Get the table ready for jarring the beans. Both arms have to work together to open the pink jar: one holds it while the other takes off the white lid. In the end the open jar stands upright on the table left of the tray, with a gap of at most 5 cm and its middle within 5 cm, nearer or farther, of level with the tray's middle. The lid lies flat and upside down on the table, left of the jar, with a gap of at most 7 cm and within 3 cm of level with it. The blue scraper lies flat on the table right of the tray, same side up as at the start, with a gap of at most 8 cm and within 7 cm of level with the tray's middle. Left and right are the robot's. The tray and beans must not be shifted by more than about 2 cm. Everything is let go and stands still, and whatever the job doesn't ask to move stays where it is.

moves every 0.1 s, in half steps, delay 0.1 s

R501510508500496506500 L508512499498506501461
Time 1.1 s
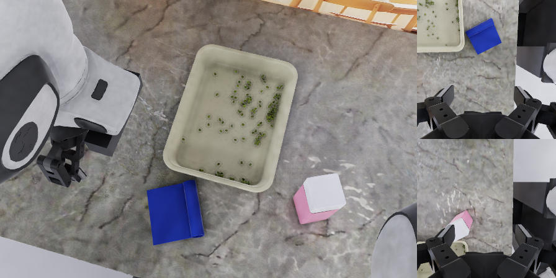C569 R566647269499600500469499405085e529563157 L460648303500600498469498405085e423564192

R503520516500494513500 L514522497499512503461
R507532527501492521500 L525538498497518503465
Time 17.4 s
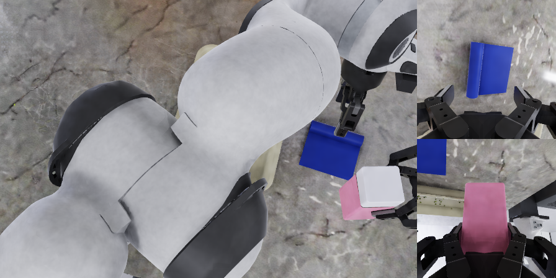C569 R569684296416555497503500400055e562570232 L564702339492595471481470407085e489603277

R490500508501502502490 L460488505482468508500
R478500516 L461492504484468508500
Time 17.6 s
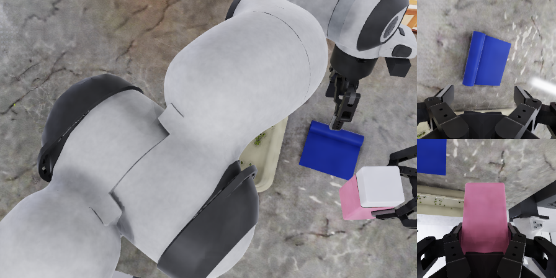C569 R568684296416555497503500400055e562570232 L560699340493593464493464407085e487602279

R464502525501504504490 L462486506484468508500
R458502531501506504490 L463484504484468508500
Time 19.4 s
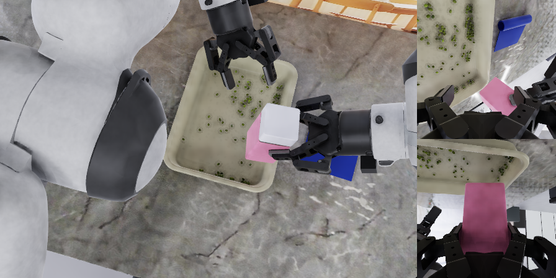C569 R527684323409540512488501401055e554572239 L520689349533565432578441481085e464596291

R456504534500506506490 L458484506479472505500
R455504536499506504490 L458482508478474503500
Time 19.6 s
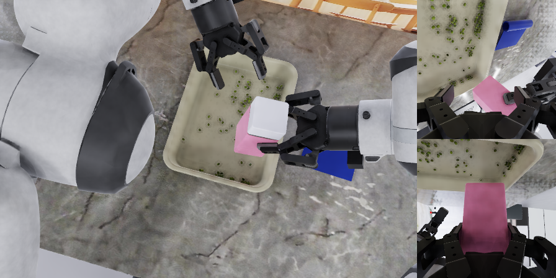C569 R522685326408538514486501401055e553573240 L516688349539561431581442494085e461595292

R455502536501506504490 L456480508475474500500
R455502536501506504490 L455484511472476499500
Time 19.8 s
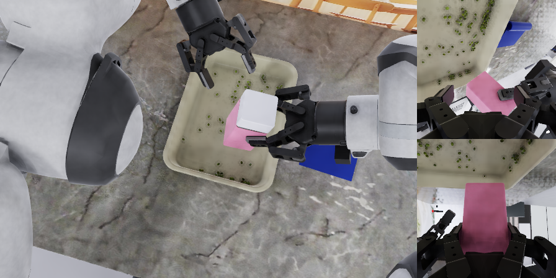C569 R518685329408536515484501401055e552574242 L511686350545556431582443507085e457595293

R455502534502506506490 L454484509472476499500
R457506535502506506490 L455484511472476499500
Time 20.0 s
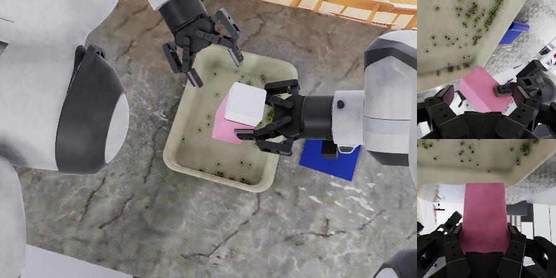C569 R513684333408535517482501402055e550575243 L506685352552549430580444521085e454596295

R455506534502506506490 L455480511472476499500
R455504534501504504490 L455480511472478499500
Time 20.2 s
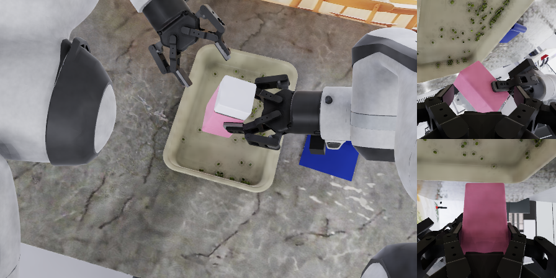C569 R508685336407532519480501402055e549576245 L500683353558542430578447534085e450598296

R455502536499504504490 L456484513472478499500
R455502536500506506490 L456482513473478501500
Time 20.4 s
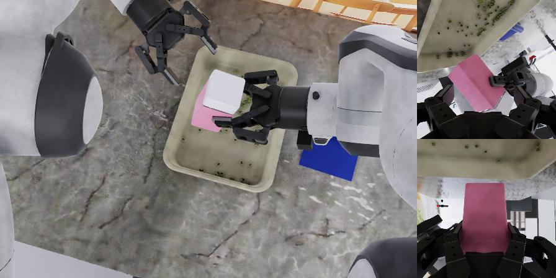C569 R503685339407531520479501402055e548577246 L495682354564535432574451545085e446599298

R455504536502506506490 L456480513473476501500
R455506534501506504490 L453480511472476499500
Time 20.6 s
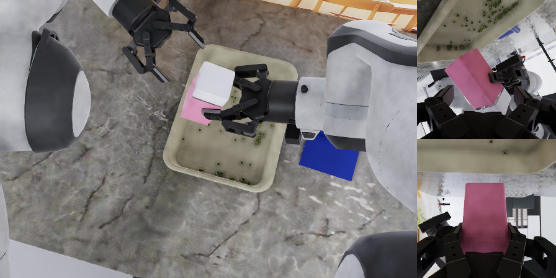C569 R499685342407529522478500403055e547579248 L490680356570528434570457556085e442600299

R455504536501506504490 L453480511472476497500
R455504536502506506490 L453482511472478499500
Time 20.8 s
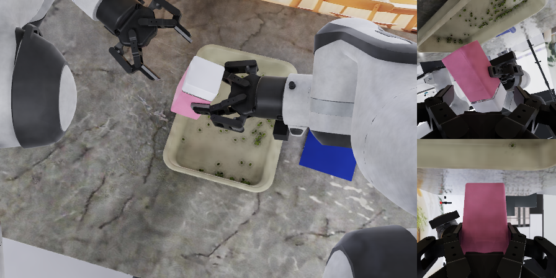C569 R494685346407527523476500403055e546580249 L485679357576522439565463567085e439600299

R455506534500506506490 L456482513472478499500
R455504536502506506490 L456480513472476499500
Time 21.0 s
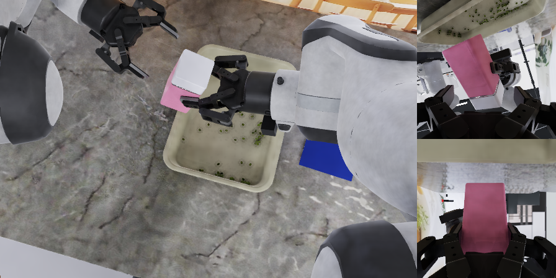C569 R489685349406525525474500403055e545582251 L479677358581516443558470575085e435601300

R455502536501506504490 L456482513472476499500
R458502533501506504490 L457484510475478500500
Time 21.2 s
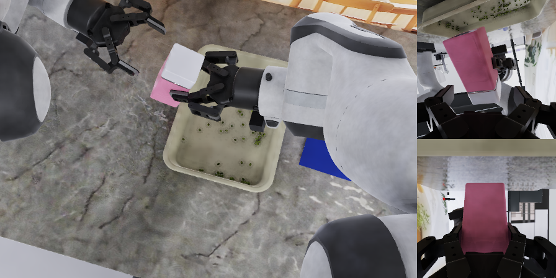C569 R484685352406523527472500404055e543584253 L474676360586510450551478583085e432601300

R473506522 L477484506485488499500
R479506518501504502490 L482486504489490499500
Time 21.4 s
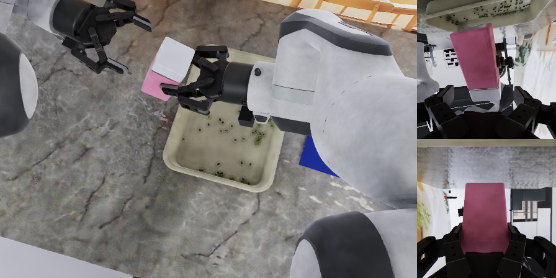C569 R480685355407522528471500404055e542585254 L470675361589506455545485588085e429600299

R483504518 L485488505487490500500
R479502518501504502490 L479488505487488500500
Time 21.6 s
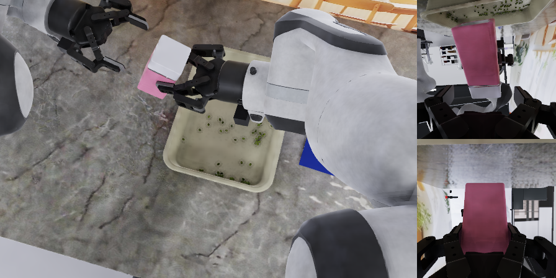C569 R479685356407521529470500405055e542586255 L468674361591505458542489590085e428600299

R480504515 L480490504489490499500
R491504509 L494490502493496498500
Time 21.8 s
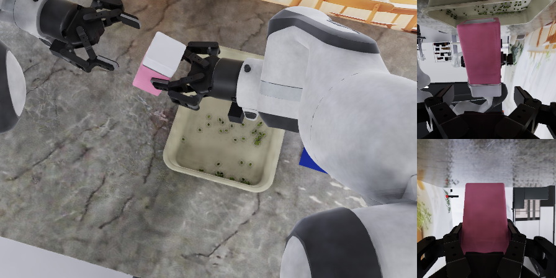C569 R476685358407521530469500405055e541587255 L465674362592503462538493592085e426599298

R492504509501502502490 L497492503495496497500
R491504509 L492492503494494500500
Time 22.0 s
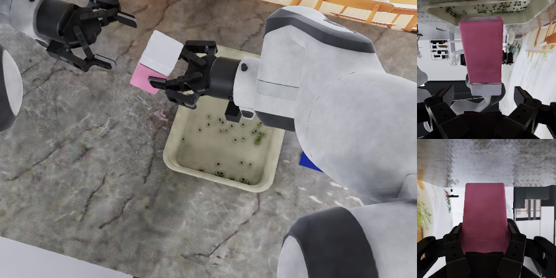C569 R475685358407520530469500405055e541587256 L465673362593502463537495593085e426599298

R487504511 L487492504492492501500
R487504513501502502490 L488490502491494499500
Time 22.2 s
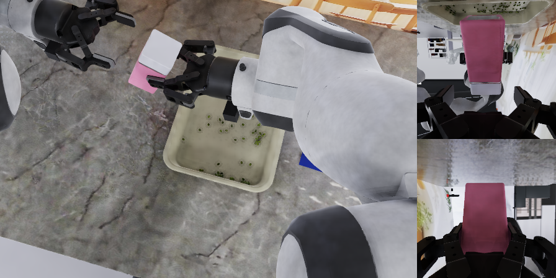C569 R474685359407519531469499405055e540588256 L463673363594501465535497594085e425599298

R489502512 L494492502495496497500
R494504506 L500496500
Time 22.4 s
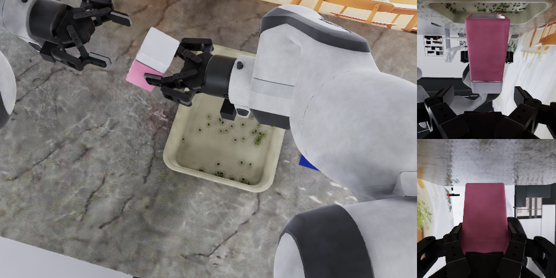C569 R473685360407519531468499405055e540589257 L462672363595500467533500595085e425598298

R499504503 L501496502
R501504502 L503496501
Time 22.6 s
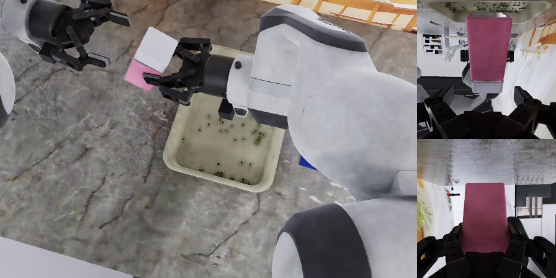C569 R473685360407519531468499405055e540589257 L462672363595500468532500595085e424598298

L503496501
hold
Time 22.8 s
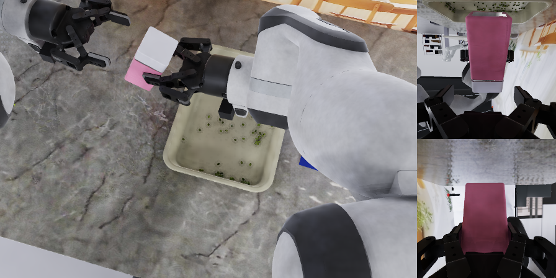C569 R473685360407519531468499405055e540589257 L462672363595500468532500595085e424598298

hold
hold
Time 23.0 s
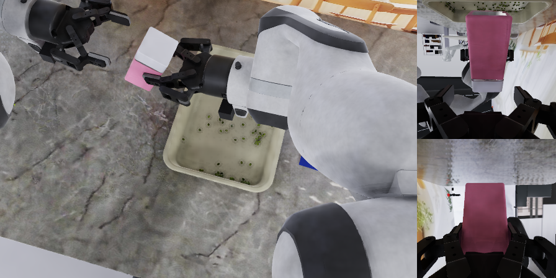C569 R473685360407519532468499405055e540589257 L462672363595500468532500595085e424598298

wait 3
L510496499
L523494499499500503500
L536494494
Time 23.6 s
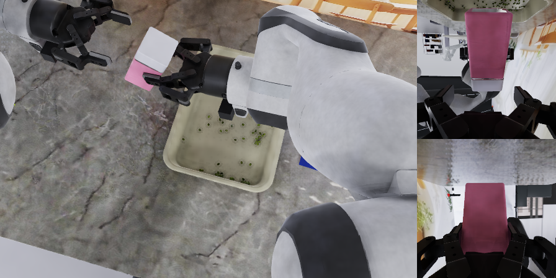C569 R473686360407519532468499405055e540589257 L463671363595500468532500595085e425598297

L542496492
L525500494
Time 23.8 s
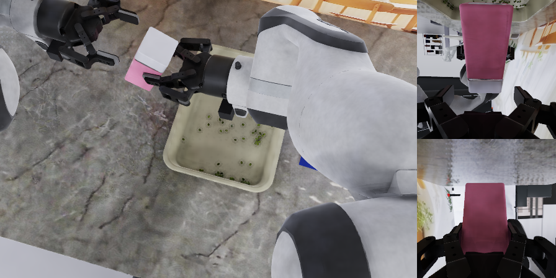C569 R473686360407519532468499405055e540589257 L467671362594500467533501594085e427596297

L517502494
L515502493
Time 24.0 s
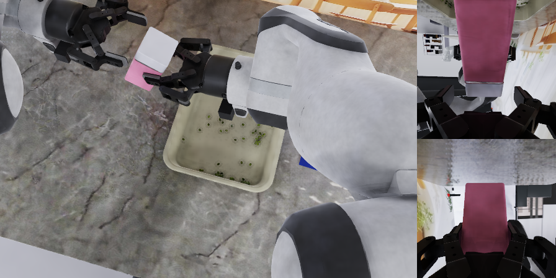C569 R473686360407519532468499405055e540589257 L470671362595500467533501595085e428595296

L522502490
L521502493
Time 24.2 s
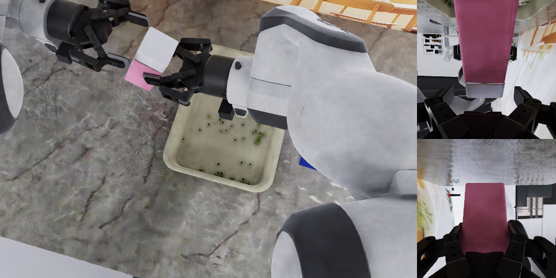C569 R473686360407519532468499405055e540589257 L471671361595500467533501595085e429594296

L509500497
L505500496
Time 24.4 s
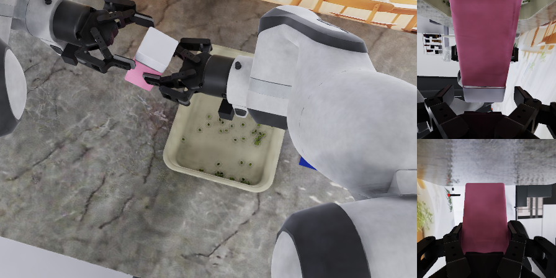C569 R473686360407519532468499405055e540589257 L473671360595500467533501595085e430593295

L509502495
L515502495
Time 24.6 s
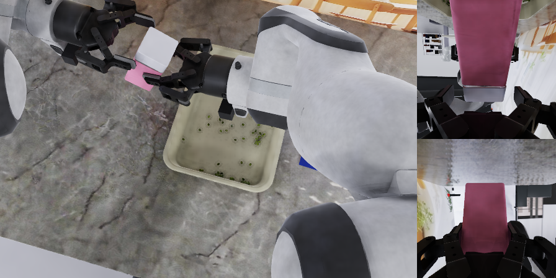C569 R473686360407519532468499405055e540589257 L474671360595500468532501595085e430593295

L517502494
L509500497
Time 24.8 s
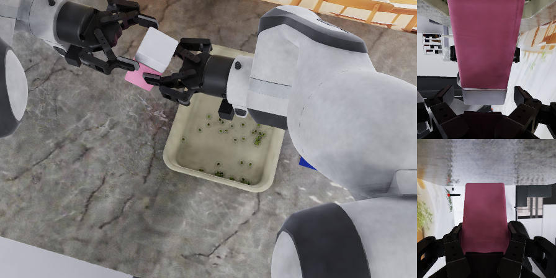C569 R473686360407519532468499405055e540589257 L476671360595500467533501595085e430593295

hold
hold
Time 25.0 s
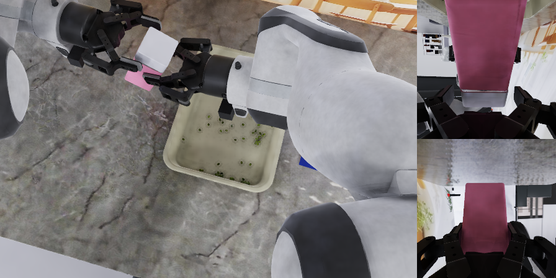C569 R473686360407519532468499405055e540589257 L476671359595500467533501595085e431592295

hold
hold
L500502500500500500460
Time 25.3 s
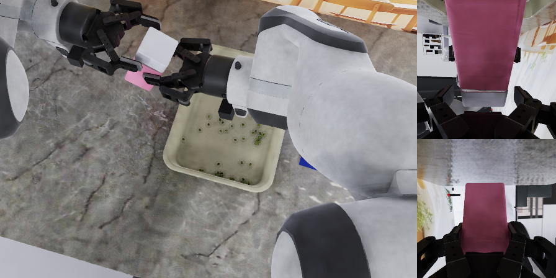C569 R473686360407519532468499405055e540589257 L476671359595500468532501595085e431592295

L499502498500500500460
L500502500500500500460
